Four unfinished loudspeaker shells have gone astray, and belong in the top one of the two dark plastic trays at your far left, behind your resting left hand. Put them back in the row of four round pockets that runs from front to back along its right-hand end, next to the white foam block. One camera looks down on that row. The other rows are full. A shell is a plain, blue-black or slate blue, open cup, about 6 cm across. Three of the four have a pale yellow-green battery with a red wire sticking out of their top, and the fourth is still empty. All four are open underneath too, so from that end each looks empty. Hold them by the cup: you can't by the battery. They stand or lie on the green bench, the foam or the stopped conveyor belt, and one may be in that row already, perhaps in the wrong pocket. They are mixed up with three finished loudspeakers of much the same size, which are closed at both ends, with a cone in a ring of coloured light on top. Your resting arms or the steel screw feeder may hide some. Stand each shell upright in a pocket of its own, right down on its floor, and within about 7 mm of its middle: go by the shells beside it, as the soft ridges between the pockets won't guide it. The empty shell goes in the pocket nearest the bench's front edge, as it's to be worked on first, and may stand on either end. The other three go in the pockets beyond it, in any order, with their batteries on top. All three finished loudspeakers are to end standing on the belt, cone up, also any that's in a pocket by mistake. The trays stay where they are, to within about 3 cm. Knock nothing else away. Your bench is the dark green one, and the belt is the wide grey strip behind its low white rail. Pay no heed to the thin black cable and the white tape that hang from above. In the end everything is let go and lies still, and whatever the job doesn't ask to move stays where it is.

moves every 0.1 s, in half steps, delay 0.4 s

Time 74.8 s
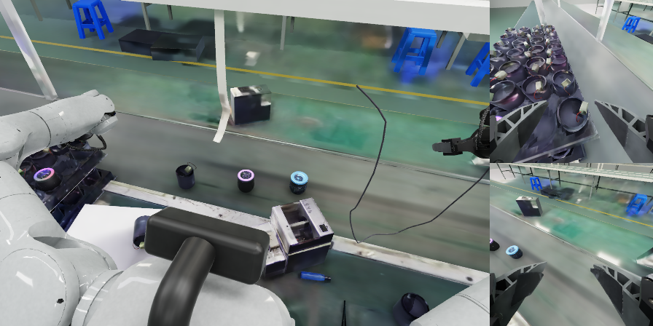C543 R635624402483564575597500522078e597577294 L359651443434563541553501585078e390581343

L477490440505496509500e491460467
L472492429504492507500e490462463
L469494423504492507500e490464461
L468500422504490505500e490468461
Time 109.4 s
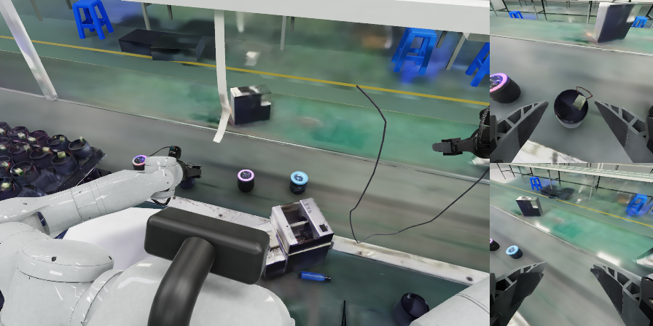C543 R635624402483564575597500523078e597577294 L449677433503564576600500496078e386624335

L501508502
L499508502
L501508502
L499506502
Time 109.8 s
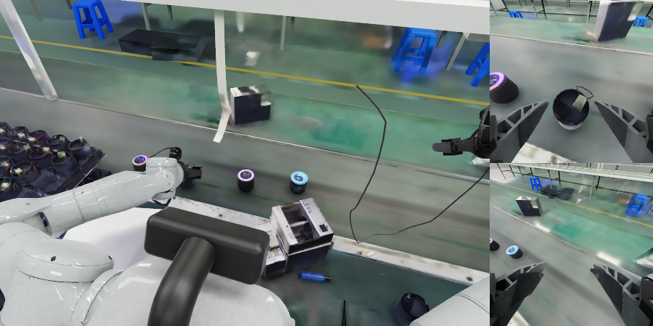C543 R635624402483564575597500523078e597577294 L449678433502564576600500496078e386625335

L501506502
L501508504
L501508504
L499508502
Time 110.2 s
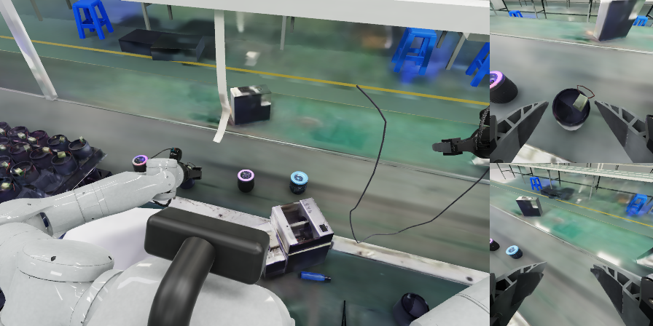C543 R635624402483564575597500523078e597577294 L449680434503564576600500496078e387625335

L499506502
L501508502
L501504502500500500460
L500502500500500500460
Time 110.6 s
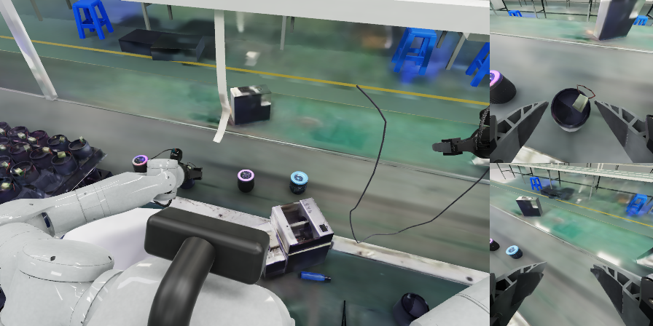C543 R635624402483564575597500523078e597577294 L449681435503564576600500496078e387626335

L500502500502500499460
L500502500500500500460
L500502500500500500460
L500502500500500500460
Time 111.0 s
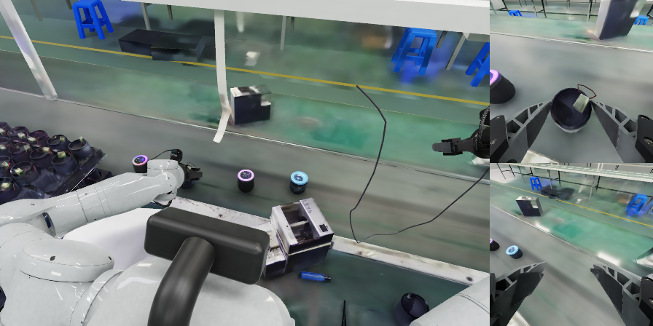C543 R635624402483564575597500523078e597577294 L449682435502564576600500496063e387626335

hold
hold
hold
hold
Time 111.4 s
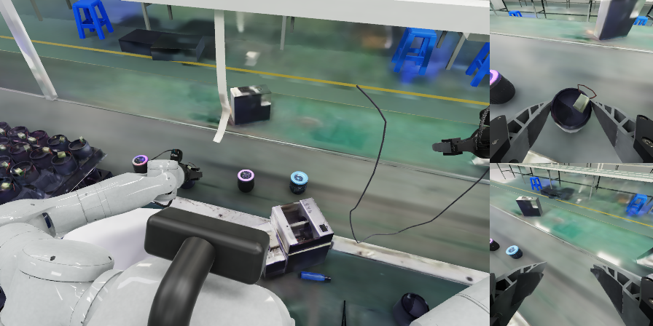C543 R635624402483564575597500523078e597577294 L449682435503564577600500496062e387626335

L499484498
L499466498
L501424502
L502392506
L503378510
L502380508
L502380506
L502378506
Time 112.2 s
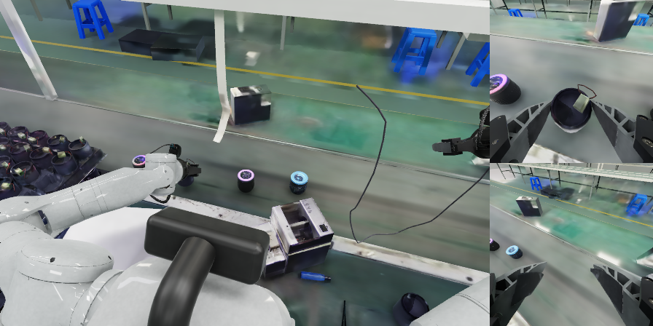C543 R635624402483564575597500523078e597577294 L449677434502566575600501497062e386624335

L502380506
L502380508
L502422506
L500464506
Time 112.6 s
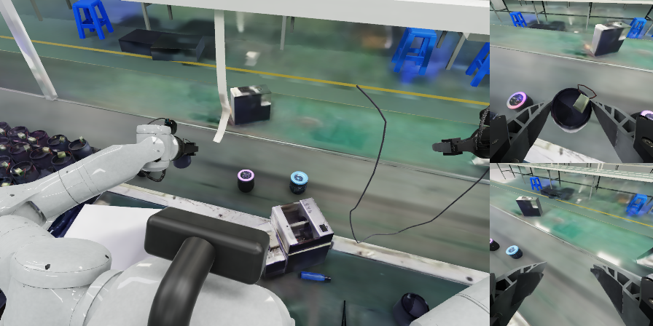C543 R635624402483564575597500523078e597577294 L449652434502566575600501496062e386618337

L500494500
L498494501
L500494500
L500494500
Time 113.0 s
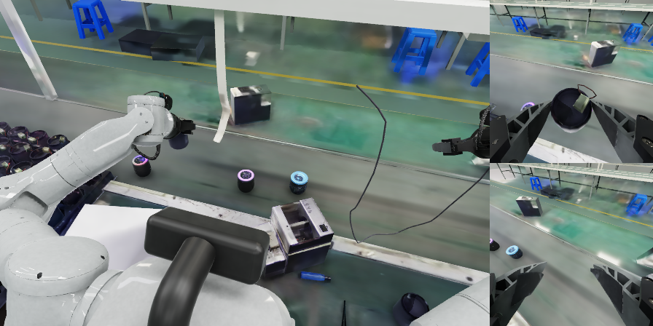C543 R635624402483564575597500523078e597577294 L450635435503564576600500496062e387615340

L500494500
L500496500
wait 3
L491496505e495494497
L466486511504498505490e484480488
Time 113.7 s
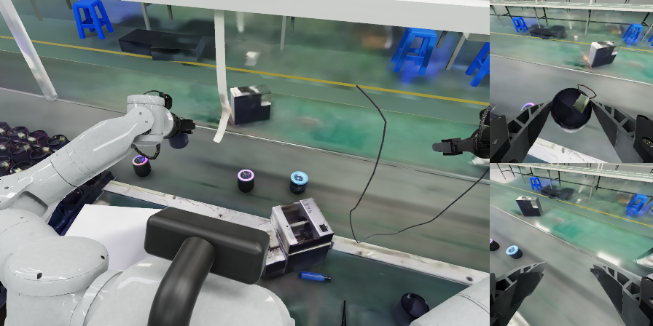C543 R635624402483564575597500523078e597577294 L449634435503564577600500496062e387615340

L429474521508496512490e470462475
L391464526511492516490e460448459
L351458522511486518490e450442439
L318458510509482518490e449444420
L292466490506478513490e450454402
L277482465502476506490e455470388
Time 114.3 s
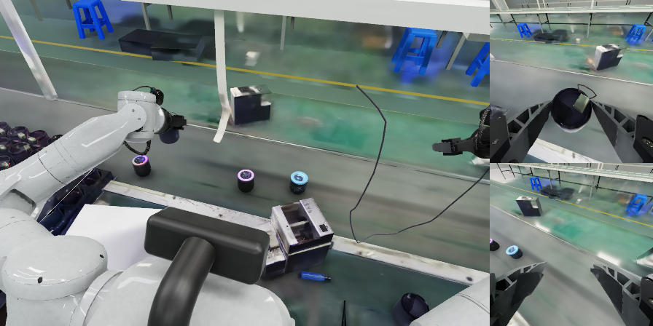C543 R635624402483564575597500523078e597577294 L440630438498561579600506498062e382610336

L277504441498472499490e466490381
L292526420495472491490e476510382
L320550408496476485490e488526387
L354566407495478481490e498538401
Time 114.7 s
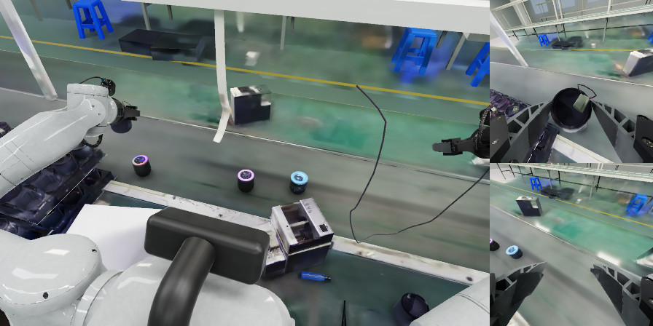C543 R635624402483564575597500523078e597577294 L402622438482556581598516511062e373600319

L394574415494482479490e504542422
L433562435497488482490e507536442
L464542460497492488490e506524467
L490518486498498494490e503510489
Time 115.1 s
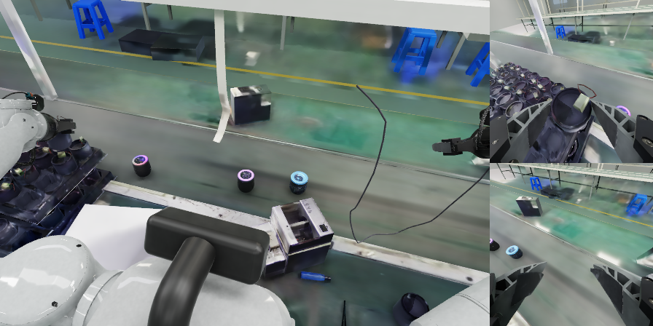C543 R635624402483564575597500523078e597577294 L362629421472559575596510528062e368601296

L499504498
hold
hold
hold
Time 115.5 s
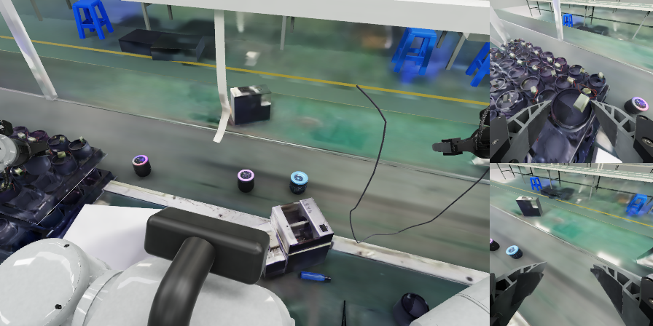C543 R635624402483564575597500523078e597577294 L349639410473564572594501535062e369607285

hold
L498514501
L498526501
L498530499
L498532499
L498532499
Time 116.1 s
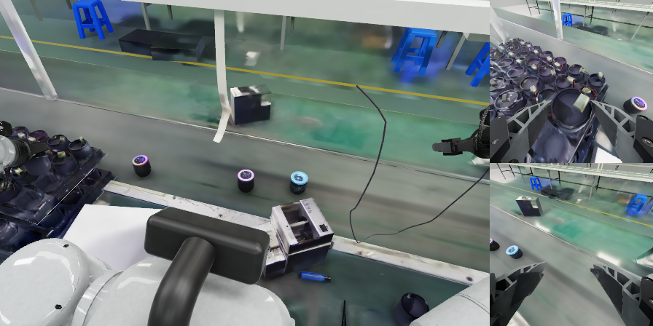C543 R635624402483564575597500523078e597577294 L349639410474564572594500534062e369608284

L499532498e499488498
L499530498e499488498
L499530498
L500528500
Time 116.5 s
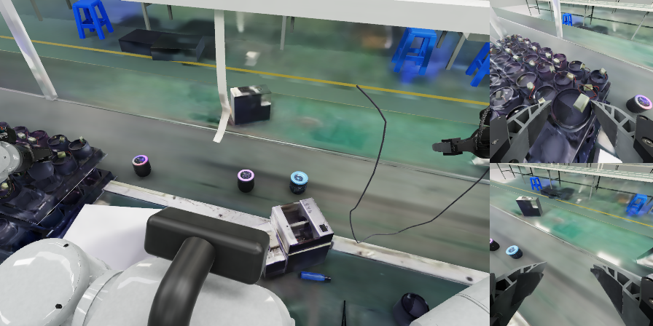C543 R635624402483564575597500523078e597577294 L349644410474564572594500534062e369608284

L500524500
L502520499
L502518499
L502518499
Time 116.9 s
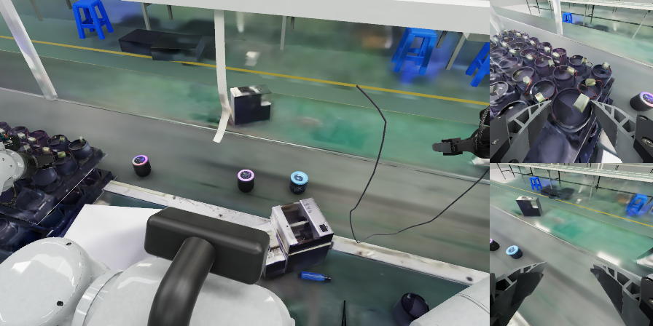C543 R635624402483564575597500523078e597577294 L349650410474564572594500535062e369606283

L500516500
L500514500
L500512500
L500512500
